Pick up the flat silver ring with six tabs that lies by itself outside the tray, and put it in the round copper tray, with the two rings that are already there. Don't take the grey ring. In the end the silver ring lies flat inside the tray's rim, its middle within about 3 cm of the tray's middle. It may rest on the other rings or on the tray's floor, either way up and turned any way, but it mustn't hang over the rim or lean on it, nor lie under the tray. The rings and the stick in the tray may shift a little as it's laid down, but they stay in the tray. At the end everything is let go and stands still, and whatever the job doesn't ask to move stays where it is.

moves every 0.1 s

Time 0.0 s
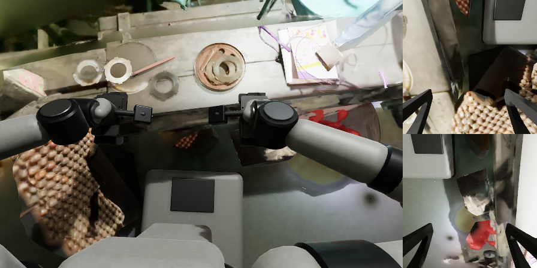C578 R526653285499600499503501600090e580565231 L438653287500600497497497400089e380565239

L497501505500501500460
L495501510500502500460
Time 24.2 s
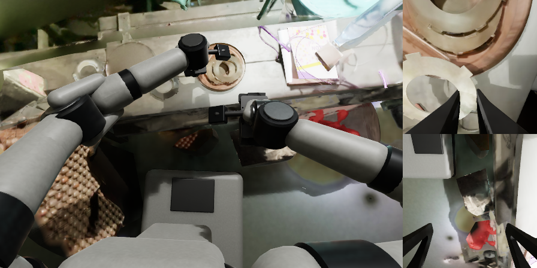C578 R526653285499600499503501600090e580565231 L489675337500600500516500401020e439595276

L517501502500504500490
L512500501
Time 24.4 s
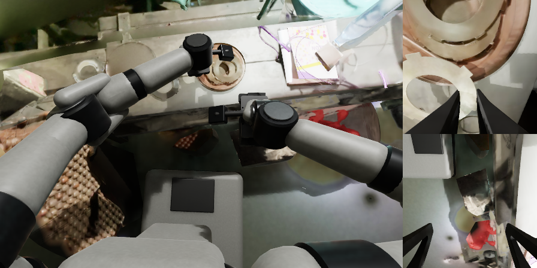C578 R526653285499600499503501600090e580565231 L491675337499600500514500401020e442595276

L514500500500503499490
L514501501500504499490
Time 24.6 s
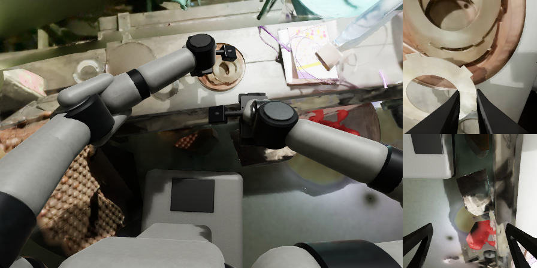C578 R526653285499600499503501600090e580565231 L493675338499600501513501401020e444595276

L517502501500504499490
L519501501500504499490
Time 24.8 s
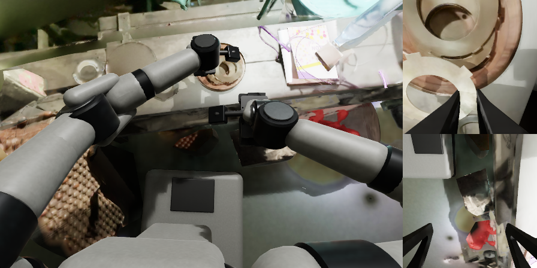C578 R526653285499600499503501600090e580565231 L496675338499600501511501401020e446595276

L519502501500504499490
L518501501500504499490
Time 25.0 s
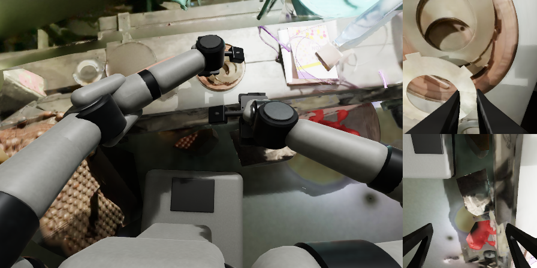C578 R526653285499600499503501600090e580565231 L499676338499600501508501400020e449595275

L516501501500504499490
L513501501500503499490
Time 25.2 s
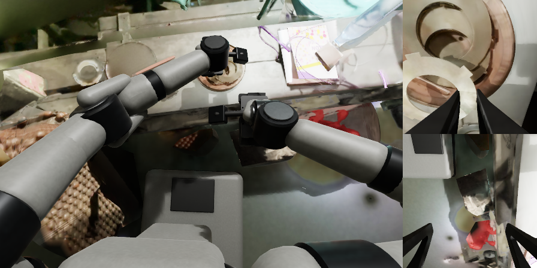C578 R526653285499600499503501600090e580565231 L501676338499600501506501400020e452594275

L511503500
L511504500
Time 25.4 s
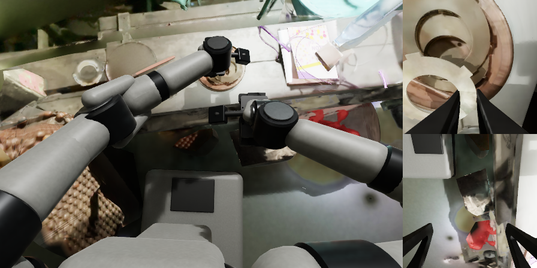C578 R526653285499600499503501600090e580565231 L503677337499600501506501400020e454594275

L511504501
L510503502
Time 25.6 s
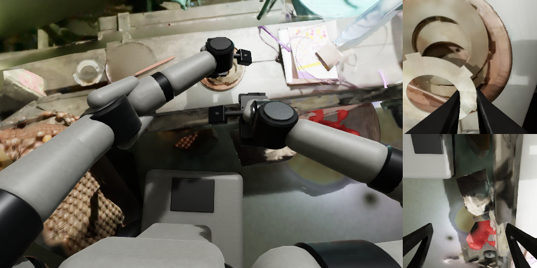C578 R526653285499600499503501600090e580565231 L504678337499600500506500400020e456594274

L509503502501502499490
L509503501
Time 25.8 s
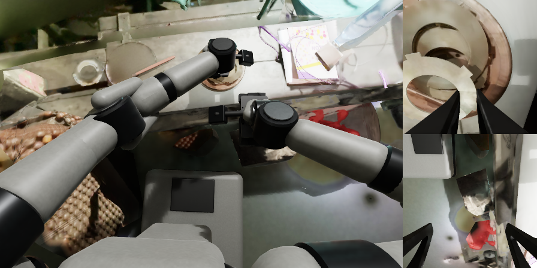C578 R526653285499600499503501600090e580565231 L506679337499600500505500400020e458594274

L508503501
L507502502
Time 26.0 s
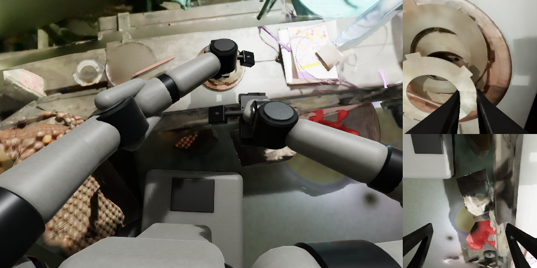C578 R526653285499600499503501600090e580565231 L507680337499600500505500400020e460594274

L507502502
L507502502
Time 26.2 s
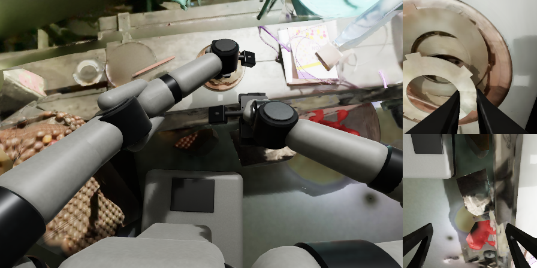C578 R526653285499600499503501600090e580565231 L507680337499600500505500400020e461594274

L507502501500502499490
L508502501
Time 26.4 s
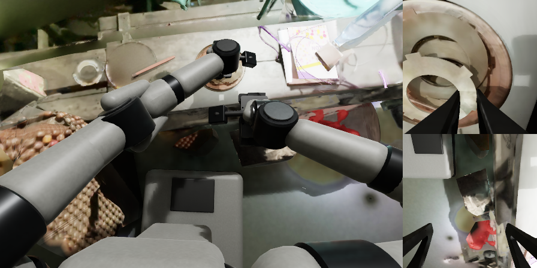C578 R526653285499600499503501600090e580565231 L508681337499600500505500400020e463594273

L507502501
L507503501
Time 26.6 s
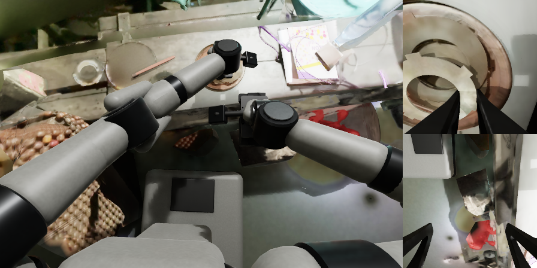C578 R526653285499600499503501600090e580565231 L509681337499600500504500400020e465593273

L508503501
L508503500
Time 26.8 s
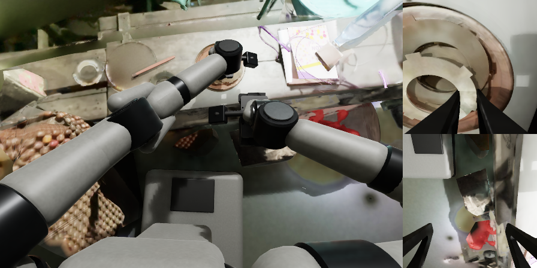C578 R526653285499600499503501600090e580565231 L510682338499600500505500400020e466593273

L508502500
L506501501
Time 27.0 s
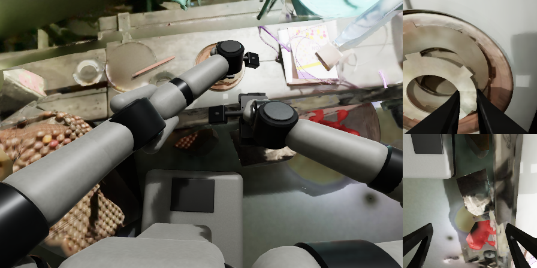C578 R526653285499600499503501600090e580565231 L511682338499600501504501400020e468593272

L504501500
L503501499e497504500
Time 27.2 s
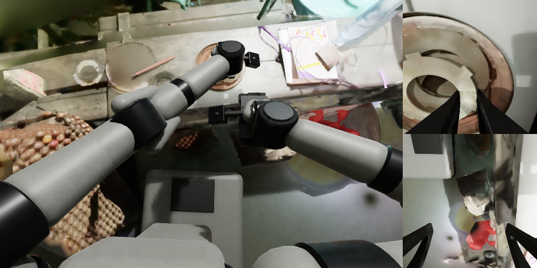C578 R526653285499600499503501600090e580565231 L511682338499600501504501400020e468593272

L502500500e496503500
hold
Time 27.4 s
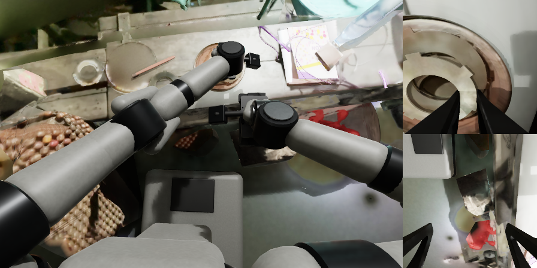C578 R526653285499600499503501600090e580565231 L511683337499600500504500400020e468594272

hold
hold
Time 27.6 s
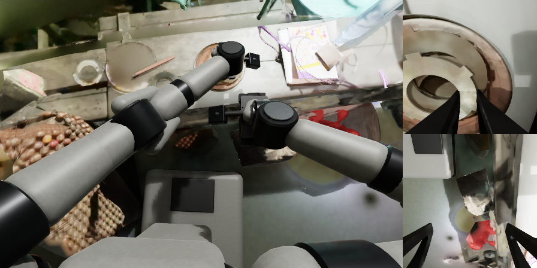C578 R526653285499600499503501600090e580565231 L511682337499600500504500400020e468594272

hold
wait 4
L501500499500501500519
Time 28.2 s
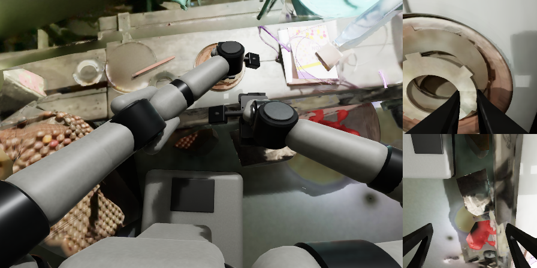C578 R526653285499600499503501600090e580565231 L511682338499600500504500400020e467594272

L500500500500501500519
L500500499500501500517
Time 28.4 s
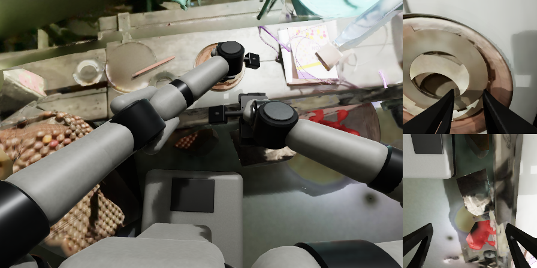C578 R526653285499600499503501600090e580565231 L511683337499600500503500400036e467594272

hold
hold
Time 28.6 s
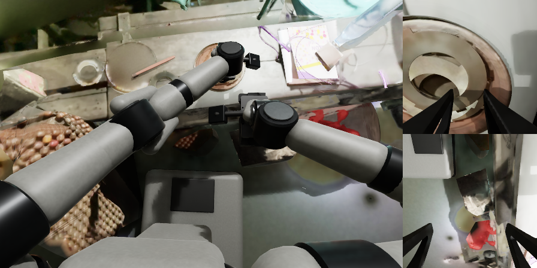C578 R526653285499600499503501600090e580565231 L511683337500600500503500400037e467594272

hold
hold
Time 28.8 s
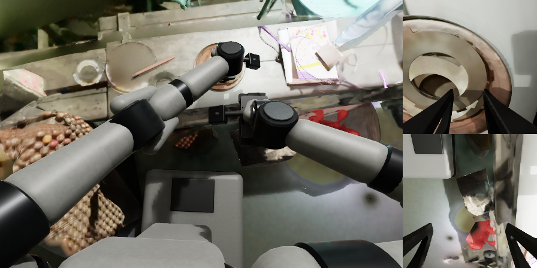C578 R526653285499600499503501600090e580565231 L511683337500600500503500400037e467594272

L499495500
L499488501
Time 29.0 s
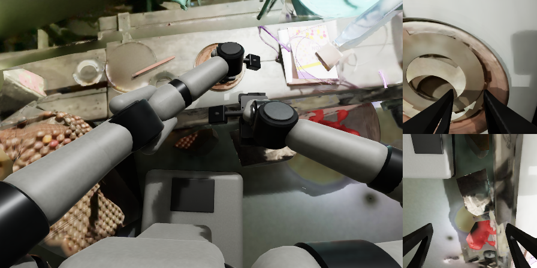C578 R526653285499600499503501600090e580565231 L512682336500600499502499400037e466594272

L499472502
L499459503
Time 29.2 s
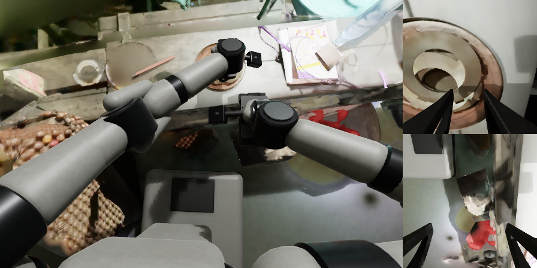C578 R526653285499600499503501600090e580565231 L512676336500600499502499400037e463593273

L498450504
L496447503
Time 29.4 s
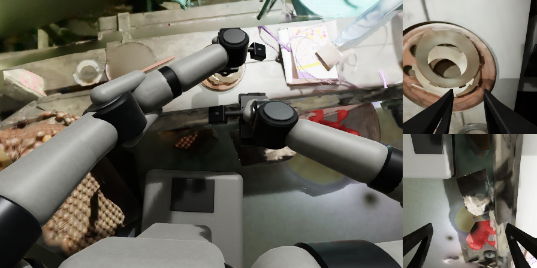C578 R526653285499600499503501600090e580565231 L512666337500600499502499400037e459589275

L496467503
L497488503
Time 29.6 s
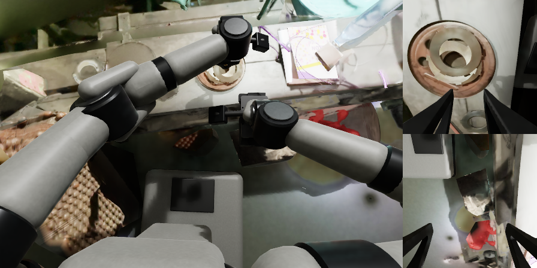C578 R526653285499600499503501600090e580565231 L512659338500600502502502400037e457586276

hold
L499502498
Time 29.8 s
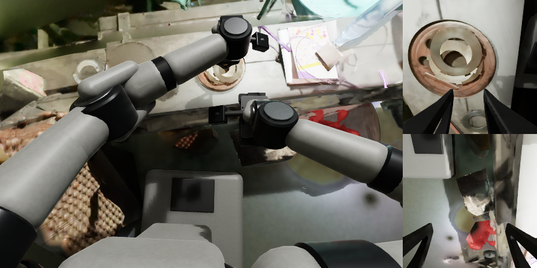C578 R526653285499600499503501600090e580565231 L512659338500600502502502400037e457586276

L500502498
L500502498
L500501498
hold
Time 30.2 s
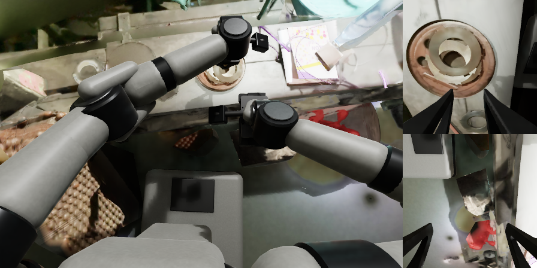C578 R526653285499600499503501600090e580565231 L512659338500600501502501400037e457586276

hold
hold
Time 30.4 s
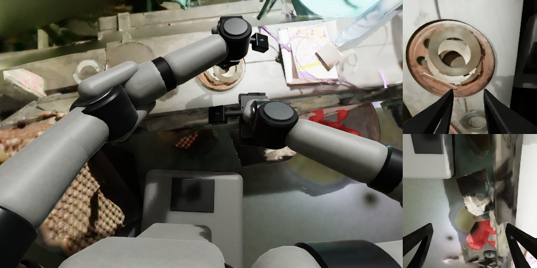C578 R526653285499600499503501600090e580565231 L512659338500600501502501400037e457586276

hold
hold
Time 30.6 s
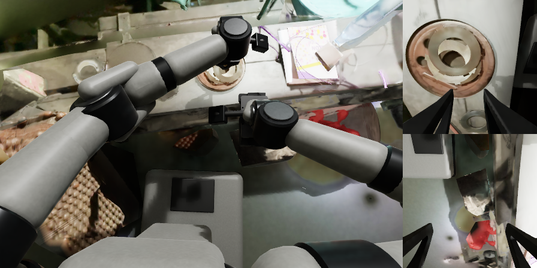C578 R526653285499600499503501600090e580565231 L512659338500600501502501400037e457586276

hold
hold
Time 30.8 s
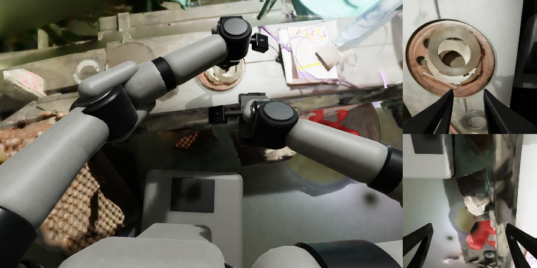C578 R526653285499600499503501600090e580565231 L512659338500600501502501400037e457586276

hold
hold
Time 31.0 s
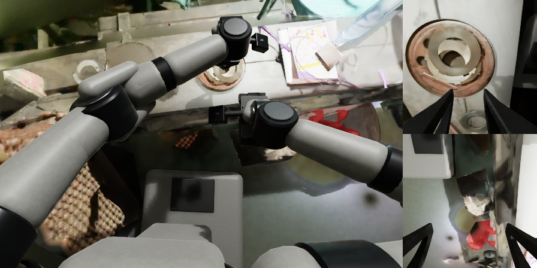C578 R526653285499600499503501600090e580565231 L512659338500600501502501400037e457586276

hold
hold
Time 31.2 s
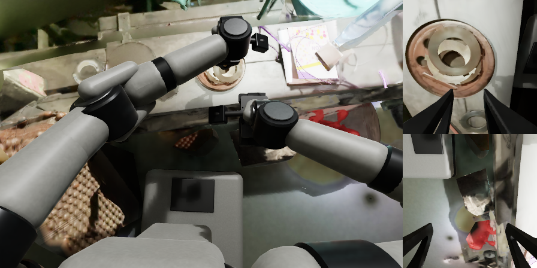C578 R526653285499600499503501600090e580565231 L512659338500600501502501400037e457586276

hold
hold
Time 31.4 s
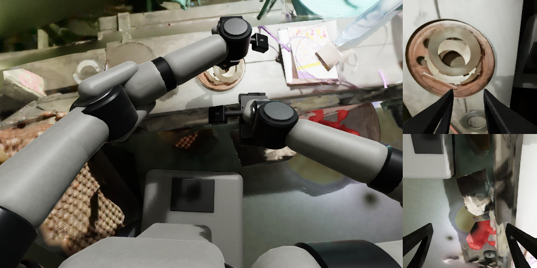C578 R526653285499600499503501600090e580565231 L512659338500600501502501400037e457586276

done
